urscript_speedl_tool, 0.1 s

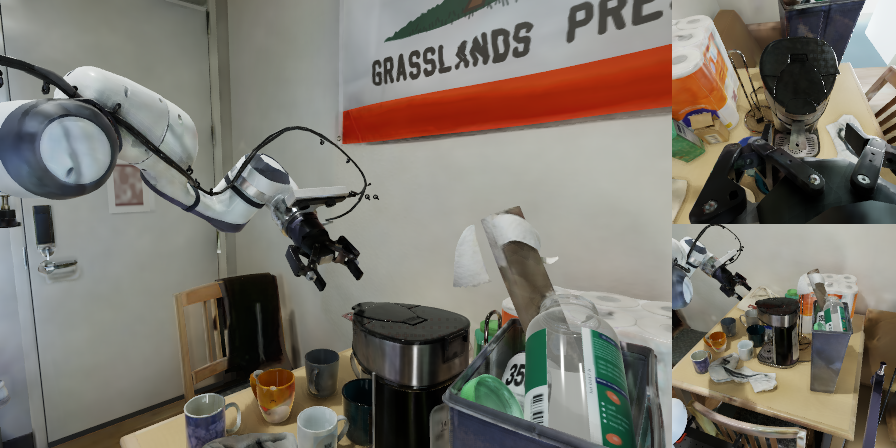R 13 198 696, 53 60 -61, -78 4 -63, 88. Camera 540, 0 12 99, 100 0 0

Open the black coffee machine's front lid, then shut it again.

speedl(in_tool([0.004, -0.001, 0.004, 0.00, 0.00, 0.00]), a=5)
rq_move(0)
